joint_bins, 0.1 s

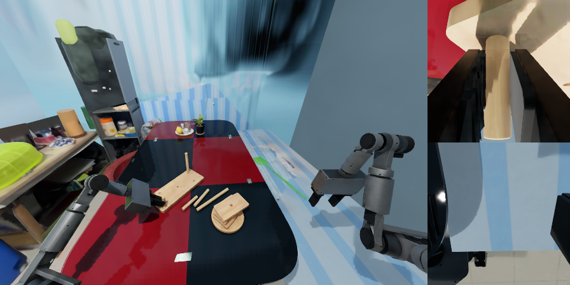R joints 131 -74 -54 -106 11 147 -9, 459 -440 160, 9 2 -100, 1 -100 -2, 72. L joints 61 97 -102 -94 -36 87 -137, 544 254 46, 29 -61 -74, 91 42 0, 14. Base. Camera 79 -1 652, 87 0 -50, 0 -100 1

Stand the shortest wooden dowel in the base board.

128 128 128 128 128 128 128 254 133 129 121 130 119 122 139 0 128 128 128
